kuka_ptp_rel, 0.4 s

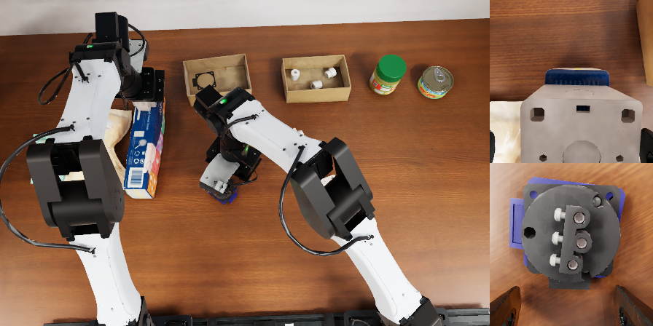R joints 40 145 120 -70 -9 -111, 341 65 14, -17 7 -98, 51 86 -2, 60. L joints 1 127 108 -52 1 5, 510 266 107, 32 -1 -95, -5 -100 0, 89. Camera 19 37 900, 36 0 -93, -3 -100 -1

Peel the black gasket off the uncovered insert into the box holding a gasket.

R: PTP_REL {A1 0.08, A2 0.17, A3 0.18, A4 -0.03, A5 -0.01, A6 0.07}
R: GRIP(59.6)
L: PTP_REL {A1 0.03, A2 -0.95, A3 2.86, A4 -5.63, A5 -0.10, A6 -0.38}
L: GRIP(89.8)
